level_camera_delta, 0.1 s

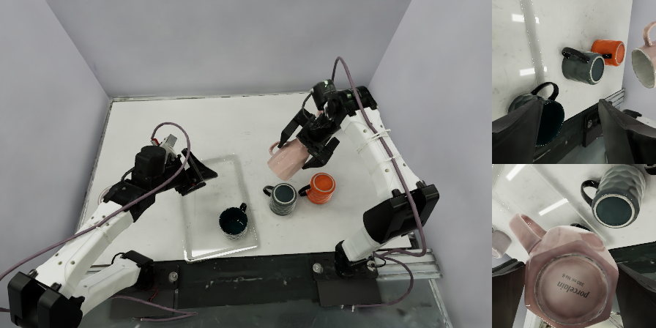R 131 668 424, -31 93 18, 76 35 -55, 82. L -126 714 374, 59 55 59, 64 -76 9, 57. Camera 919, -1 86 51, 100 1 0

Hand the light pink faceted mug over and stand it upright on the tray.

R450462522488507535459 L507475520505501470501
